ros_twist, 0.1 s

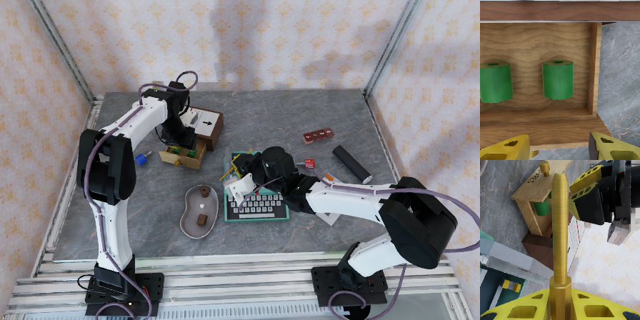R 296 -3 163, 63 66 -41, 28 30 91, 9. L 412 160 100, 13 -13 -98, -30 -95 9, 32. Camera -161 14 866, 56 -3 -83, -4 -100 1

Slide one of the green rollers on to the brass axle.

right_twist: {linear: {x: 0.003, y: 0.005, z: 0.006}, angular: {x: 0.01, y: -0.04, z: 0.00}}
right_gripper: {position: 0.000}
left_twist: {linear: {x: 0.002, y: 0.003, z: -0.007}, angular: {x: -0.01, y: 0.02, z: 0.00}}
left_gripper: {position: 0.032}
